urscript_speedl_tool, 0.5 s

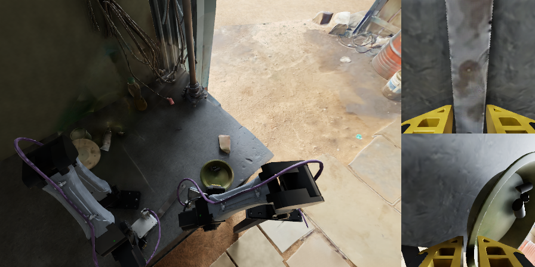R 55 789 199, 12 77 63, 8 -64 77, 8. L -231 818 27, -1 100 -1, 79 1 -61, 24. Camera 835, 0 87 50, 100 0 0

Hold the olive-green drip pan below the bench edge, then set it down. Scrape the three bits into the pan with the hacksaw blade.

speedl(in_tool([0.003, -0.001, 0.032, 0.00, -0.02, 0.04]), a=5) # right
rq_move(255) # right
speedl(in_tool([0.000, 0.000, 0.000, 0.00, 0.00, 0.00]), a=5) # left
rq_move(255) # left
